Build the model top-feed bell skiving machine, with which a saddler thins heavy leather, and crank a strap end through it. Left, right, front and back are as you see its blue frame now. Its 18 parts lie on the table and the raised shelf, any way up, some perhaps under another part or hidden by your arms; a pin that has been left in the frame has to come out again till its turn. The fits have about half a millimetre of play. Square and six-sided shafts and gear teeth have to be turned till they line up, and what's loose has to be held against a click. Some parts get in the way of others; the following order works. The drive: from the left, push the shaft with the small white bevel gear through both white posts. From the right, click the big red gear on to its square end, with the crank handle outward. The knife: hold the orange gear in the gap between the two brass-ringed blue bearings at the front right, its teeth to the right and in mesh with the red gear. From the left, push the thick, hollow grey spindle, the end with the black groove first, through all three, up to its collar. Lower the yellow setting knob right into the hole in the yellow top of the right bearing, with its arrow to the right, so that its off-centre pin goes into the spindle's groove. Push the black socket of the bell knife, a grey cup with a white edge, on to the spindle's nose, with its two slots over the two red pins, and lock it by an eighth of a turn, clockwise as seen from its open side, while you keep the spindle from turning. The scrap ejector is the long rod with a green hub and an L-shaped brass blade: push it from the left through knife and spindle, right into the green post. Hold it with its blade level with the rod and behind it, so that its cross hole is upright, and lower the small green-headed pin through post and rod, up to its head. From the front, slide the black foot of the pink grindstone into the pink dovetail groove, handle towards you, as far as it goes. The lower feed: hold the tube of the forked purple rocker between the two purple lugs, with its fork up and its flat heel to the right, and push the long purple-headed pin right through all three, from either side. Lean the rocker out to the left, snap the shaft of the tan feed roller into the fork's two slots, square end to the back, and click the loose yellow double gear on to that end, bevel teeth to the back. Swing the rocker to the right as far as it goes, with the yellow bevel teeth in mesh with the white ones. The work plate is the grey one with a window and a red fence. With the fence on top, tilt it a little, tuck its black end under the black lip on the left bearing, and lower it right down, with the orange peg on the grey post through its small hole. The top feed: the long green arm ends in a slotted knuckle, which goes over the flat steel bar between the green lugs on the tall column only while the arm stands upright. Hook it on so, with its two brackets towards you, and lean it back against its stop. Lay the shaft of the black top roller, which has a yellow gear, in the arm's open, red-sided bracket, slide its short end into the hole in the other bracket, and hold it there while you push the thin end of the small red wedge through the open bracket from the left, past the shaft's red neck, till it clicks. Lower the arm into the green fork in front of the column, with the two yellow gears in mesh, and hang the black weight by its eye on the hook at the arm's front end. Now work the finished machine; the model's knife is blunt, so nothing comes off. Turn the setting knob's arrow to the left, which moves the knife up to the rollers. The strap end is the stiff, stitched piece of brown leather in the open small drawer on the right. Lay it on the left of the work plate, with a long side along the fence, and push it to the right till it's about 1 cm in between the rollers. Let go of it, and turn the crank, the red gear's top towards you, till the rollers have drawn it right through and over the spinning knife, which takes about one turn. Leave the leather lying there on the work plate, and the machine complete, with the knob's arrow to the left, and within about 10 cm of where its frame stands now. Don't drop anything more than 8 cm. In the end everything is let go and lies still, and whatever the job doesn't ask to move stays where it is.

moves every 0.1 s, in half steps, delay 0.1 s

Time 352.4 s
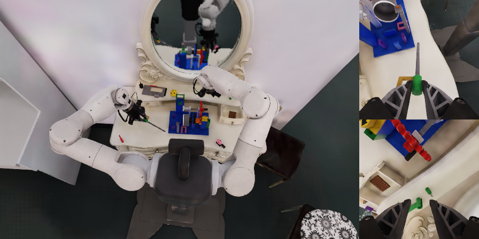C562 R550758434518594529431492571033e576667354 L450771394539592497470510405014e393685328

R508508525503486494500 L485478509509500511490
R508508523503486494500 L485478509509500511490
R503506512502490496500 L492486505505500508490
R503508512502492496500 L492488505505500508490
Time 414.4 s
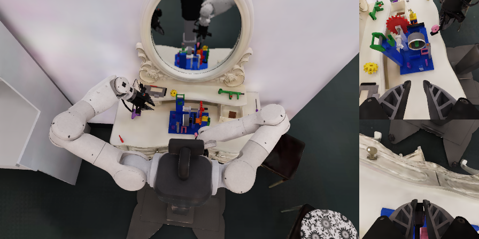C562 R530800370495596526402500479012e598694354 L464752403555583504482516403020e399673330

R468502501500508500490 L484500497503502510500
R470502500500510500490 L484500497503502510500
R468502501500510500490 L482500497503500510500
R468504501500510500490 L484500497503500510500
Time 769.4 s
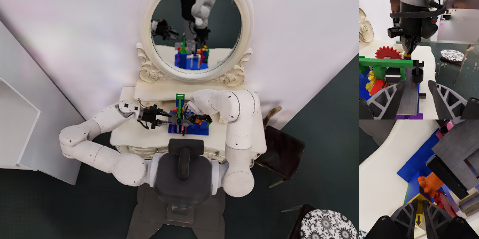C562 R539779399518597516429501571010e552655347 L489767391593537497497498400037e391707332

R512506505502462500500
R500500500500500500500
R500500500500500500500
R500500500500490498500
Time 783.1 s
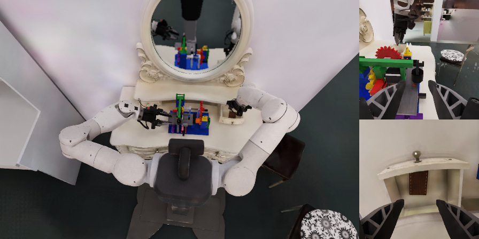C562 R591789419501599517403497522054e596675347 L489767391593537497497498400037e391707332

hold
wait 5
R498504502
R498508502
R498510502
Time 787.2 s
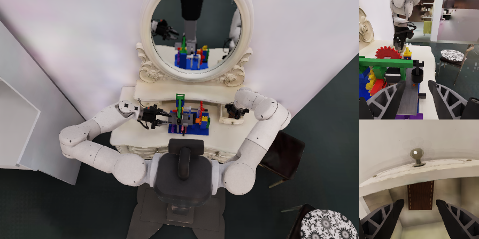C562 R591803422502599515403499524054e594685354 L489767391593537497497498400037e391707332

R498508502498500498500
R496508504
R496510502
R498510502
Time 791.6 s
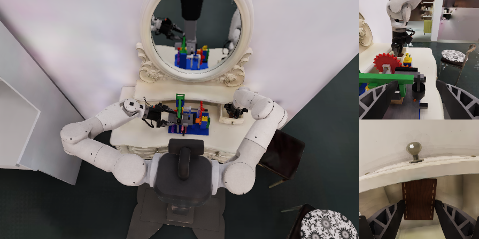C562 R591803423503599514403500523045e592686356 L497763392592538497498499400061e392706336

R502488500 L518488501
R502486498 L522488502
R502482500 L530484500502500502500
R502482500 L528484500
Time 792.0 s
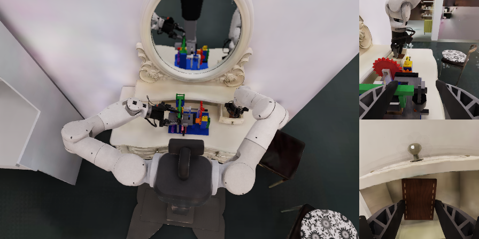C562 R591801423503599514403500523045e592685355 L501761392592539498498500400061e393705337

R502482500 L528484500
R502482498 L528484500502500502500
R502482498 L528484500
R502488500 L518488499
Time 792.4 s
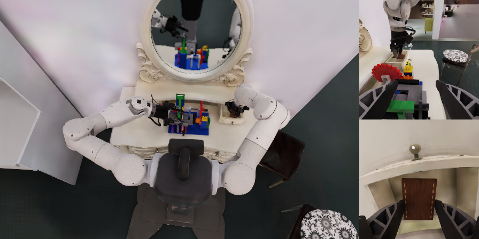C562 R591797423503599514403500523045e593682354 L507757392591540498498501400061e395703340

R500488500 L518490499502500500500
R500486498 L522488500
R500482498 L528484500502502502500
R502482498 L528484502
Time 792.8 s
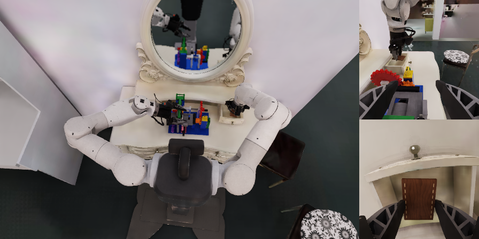C562 R590795423503599514403500523045e593681353 L511756392591541499498502400061e396702342

R502482500500502500490 L528482500
R502482500 L528484500502500502500
R500482498 L528484500
R500488498 L518488499
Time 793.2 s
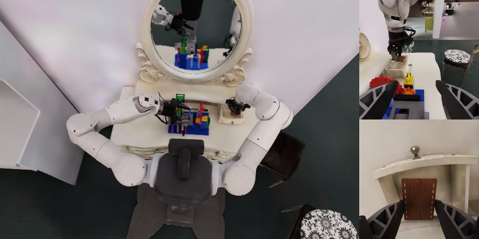C562 R590791423503599514403500524045e593679352 L516753392591542499498503400061e398701345

R496490496500506502490 L516490499
R493490493500510502490 L522488500502500502500
R491486493500510502490 L528484500
R491486493500510502490 L528484500
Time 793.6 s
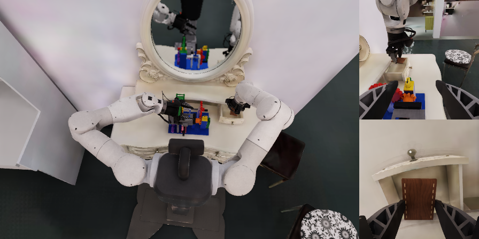C562 R589789422503599513404499529045e593677351 L520750392590543500498504400061e401700347

R489486493500510500490 L528486500502500502500
R489486493500508500490 L526486502
R487486493500508502490 L528484500
R494490497 L518490501
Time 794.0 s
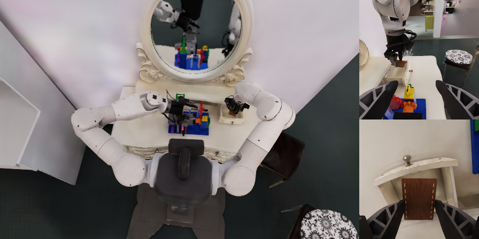C562 R587786420503599513406498535045e592674350 L526748392590544500497505400061e403698350

R489490493500510500490 L506494501
R483486489500516502490
R477484488500516502490
R479484488500516502490
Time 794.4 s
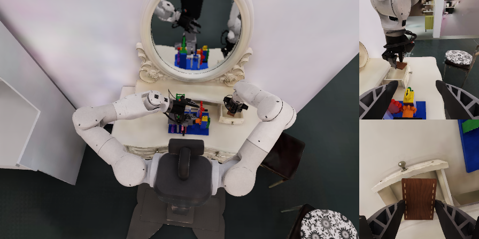C562 R584784418503599512410497544045e592672349 L527747392590544500497505400061e404698351

R485488489498510502490
R485486491500510502490
R479484490500514502490
R475482488500516502490
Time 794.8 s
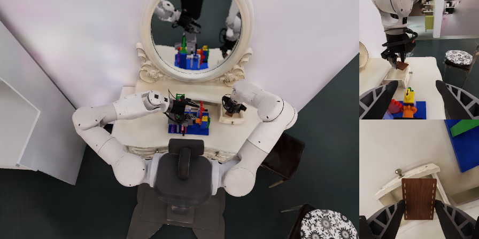C562 R581782416502599511415496553045e591669347 L527747392590544500497505400061e404698351

R477482488500516502490
R483488491500512502490
R483488491500512502490
R481486488498514502490
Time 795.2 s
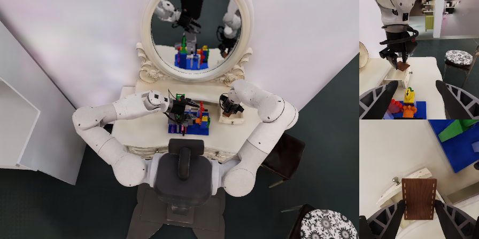C562 R577779414502599511421495562045e590667346 L527747392590544500497505400061e404698351

R477482486498516502490
R477482488500516502490
R481486492500510502490
R483486491500510502490
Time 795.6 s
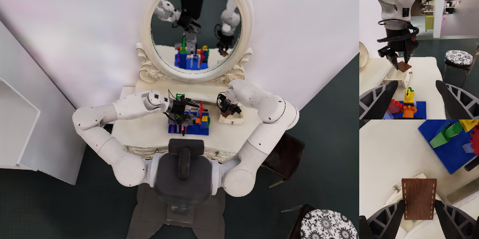C562 R573776411502600509428495569045e590664344 L527747392590544500497505400061e404698351

R481486490500516502490
R477484486500516502490
R475482486500516502490
R483486491500512502490
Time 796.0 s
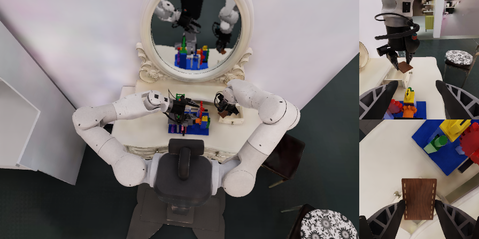C562 R570774409501600509436494577045e589663343 L527747392590544500497505400061e404698351

R483488491500510502490
R481486488498514502490
R477482486498516504490
R477482488500516504490
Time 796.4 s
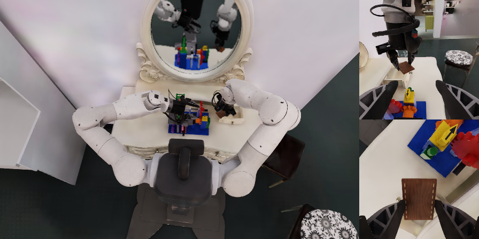C562 R566771406500600508445493584045e589661341 L527747392590544500497505400061e404698351

R483488491500512502490
R483488489500512502490
R481486486500514502490
R477482486498516502490
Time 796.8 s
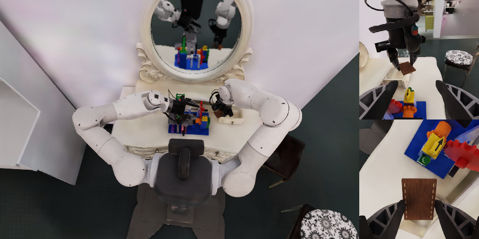C562 R563769404499600508454492589045e588659340 L527747392590544500497505400061e404698351

R477482486498516502490
R483488491500510502490
R483488489500510502490
R481484488500516502490
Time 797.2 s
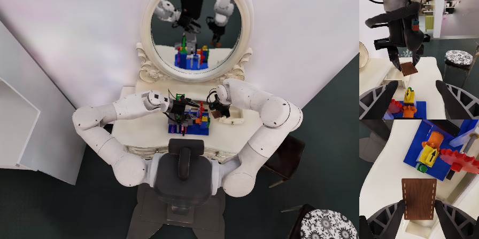C562 R559766401499600507464493593045e588657338 L527747392590544500497505400061e404698351

R477482486500516502490
R477484486498516502490
R483488489498512502490
R485488491500510502490
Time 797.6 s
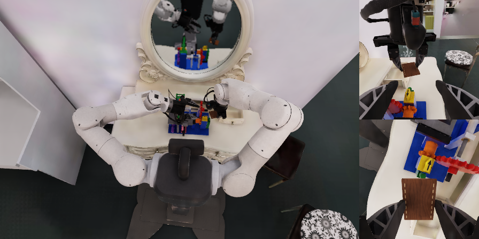C562 R555763399498600507475493596045e587656337 L527747392590544500497505400061e404698351

R483488489500512502490
R481486490500512502490
R483488491500510502490
R485488493500510502490
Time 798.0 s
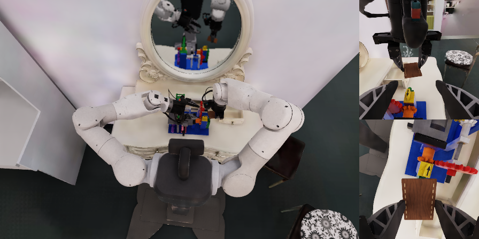C562 R552761397497600507483493598045e587655336 L527747392590544500497505400061e404698351

R487490493500508500490
R490492495500506500490
R490494495500506502490
R492492495500506502490
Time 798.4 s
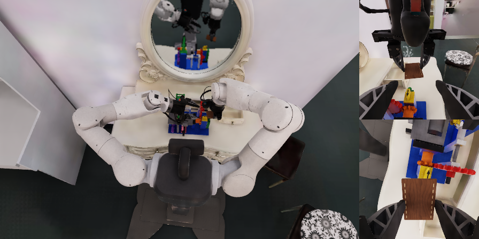C562 R550760396497600506489493599045e587654335 L527747392590544500497505400061e404698351

R491492493500506500490
R492492495500506500490
R492494495500506502490
R492494497
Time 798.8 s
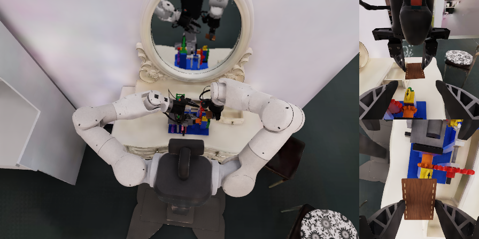C562 R549758394497600506493494600045e586653334 L527747392590544500497505400061e404698351

R492494495500506502490
R492494495500506500490
R492494497500506500490
R492494497
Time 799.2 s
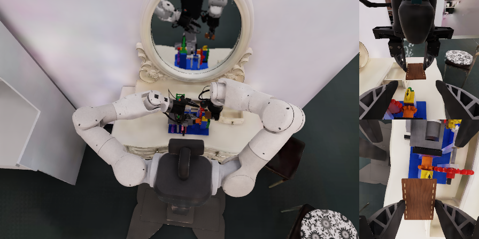C562 R548758393496600506497494600045e586653334 L527747392590544500497505400061e404698351

R492492495500504502490
R492492495500506502490
R492494497500506502490
R494496499
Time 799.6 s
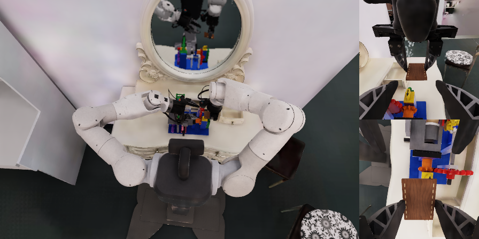C562 R546757393496600506501494600045e586653333 L527747392590544500497505400061e404698351

hold
hold
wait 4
L518512503502498502500
L534520503504498504500
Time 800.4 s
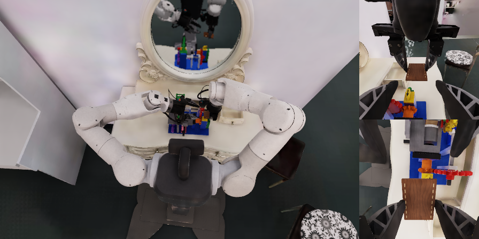C562 R546756393495600506501494600045e586653333 L528748393590544501499506400061e405698352

L536524497
L526518500500498502500
L522514502
L520510498
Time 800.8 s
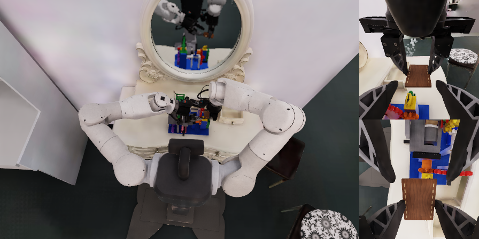C562 R546756393495600506501494600045e586653333 L534751393589545503499507400061e409698356

L512508499
L510506499
L510506499
L512506499
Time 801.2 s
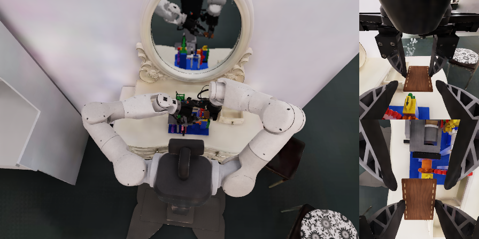C562 R546756393495600506501494600045e586653333 L536752393589546503500507400061e411699358

L510506499
L510506499
L510506499
L506504500
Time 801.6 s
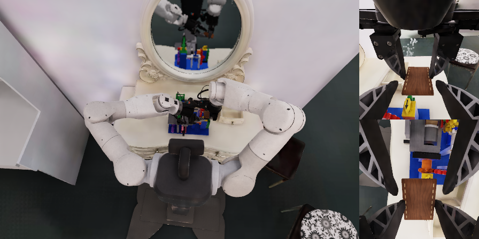C562 R546756393495600506501494600045e586653333 L538754393589546503499507400061e412699359

hold
hold
L502500498500500500460
L502500498500500500460
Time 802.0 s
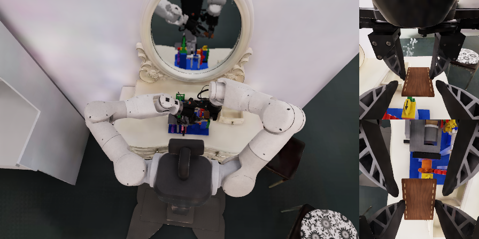C562 R546756393495600506501494600045e586653333 L538754394589546503500507400048e413699359

L502500498500500500460
L500500500500500500460
L500500500500500500460
L502500500500500500460
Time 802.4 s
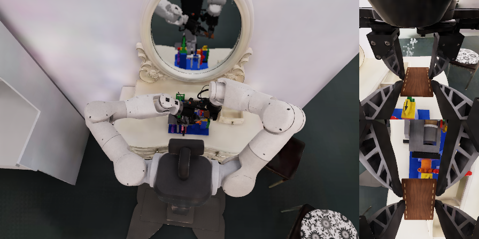C562 R546756393495600507501493600045e586653333 L538754393589546503499507400045e413699359

hold
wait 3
R500500498500500500514
R500500500500500500513
R500500500500500500512
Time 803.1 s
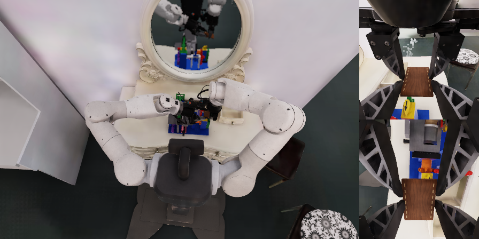C562 R546756392495600506501494600056e586653333 L539754394589545503500507400045e413699360

hold
hold
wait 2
R502480502
R502460500
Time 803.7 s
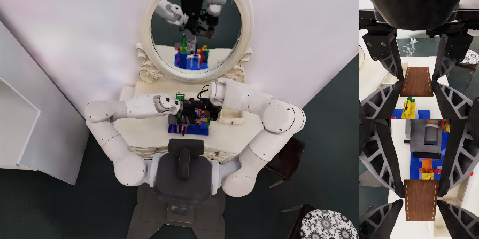C562 R546755392495600505501495600057e586652331 L539754393589545503500507400045e413699360

R504434500
R504418498
R502446502
R500480504
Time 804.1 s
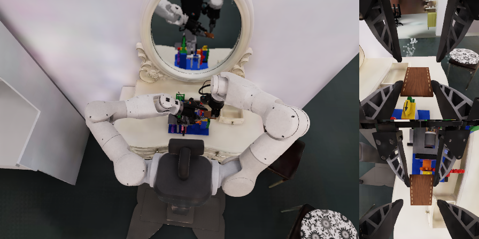C562 R546743392495600506501494600057e586649327 L539754393589545503500507400045e413699360

hold
hold
R502498506500500504473 L488496501
R505496510501498508473 L478490504500500498490
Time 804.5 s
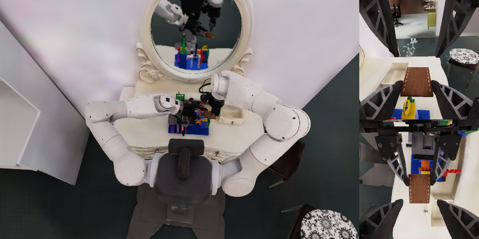C562 R546742392495600506501494600052e587649326 L538754393589545503500507400045e413699359

R507496513503500512484 L472486506500500496490
R505496512501500512500 L474484504
R505496512501500512500 L474486504500502498490
R505496512501500512500 L476484504500502496490
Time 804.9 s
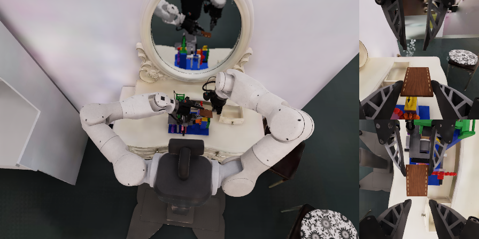C562 R547741394487599507501493600031e590651325 L533752394590544502499506400045e409699356

R507498509501500508500 L481488508
R507498509501500508500 L479494508
R505498510501500508500 L474496506502500498490
R505498510501500510500 L473496508500500496490
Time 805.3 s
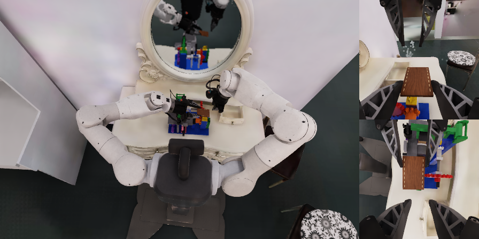C562 R548740396479597508501492600031e594653325 L528750395591542501499505400045e405699353

R505498510501500510500 L473496508
R507498509501500510500 L471498508500500496490
R507498509501500510500 L471498508
R505498510501500510500 L471500508500500498490
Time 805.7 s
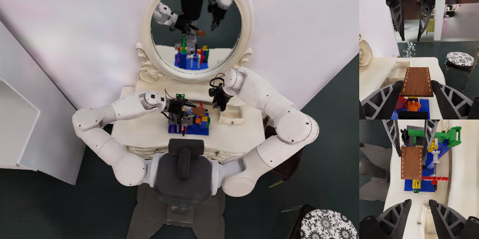C562 R548739398472596509501491600031e597655324 L522750396592540500498505400045e402700350

R505498508501500508500 L479498508
R505500508501500508500 L477498508500500498490
R505502510501500508500 L474498506500502496490
R507504509501500508500 L471498510
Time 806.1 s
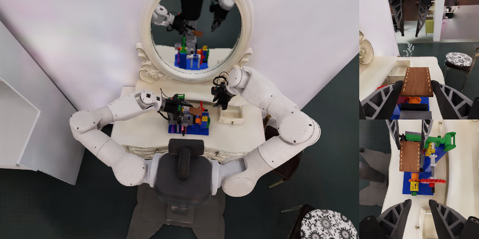C562 R549739400466594510501490599031e600657324 L517750397592538499497504400045e400701347

R507504509501500510500 L471500508500500496490
R507502509501500510500 L471498508
R505502510501500510500 L471500508
R505502510501500510500 L471498508500500498490
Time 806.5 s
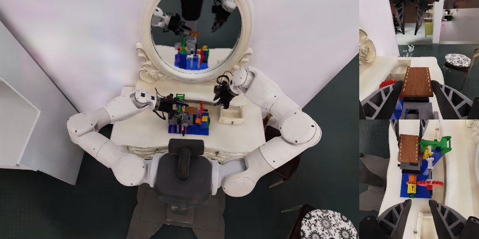C562 R549739402460591511501489599031e602660325 L511750398593537499497503400045e398702344

R505504508501502508500 L477498508
R505508508499502508500 L477498508500500496490
R503510510501500510500 L474498506
R505512510501500510500 L469502511500500496490
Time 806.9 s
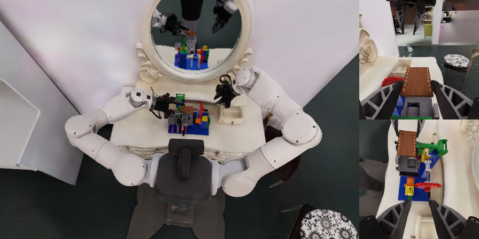C562 R550740404454588512502488599031e605662325 L506749399594535498497503400045e396702342

R505514510501500510500 L471500508
R505514510501500510500 L471500508500500498490
R507514509501500510500 L471498508500500498490
R507514509501500510500 L471500508498500496490
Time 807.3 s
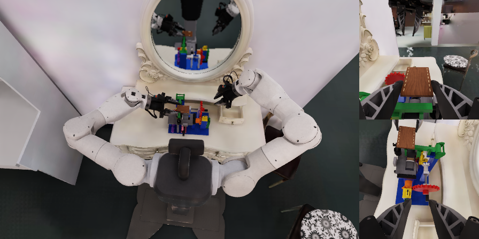C562 R550741405448585512502487599031e607665326 L501749400594533497496503400045e395703340

R505512510501500508500 L477500508
R505518510499500508500 L477502508
R503524510501500508500 L475502508500500496490
R503528508501500510500 L471506508
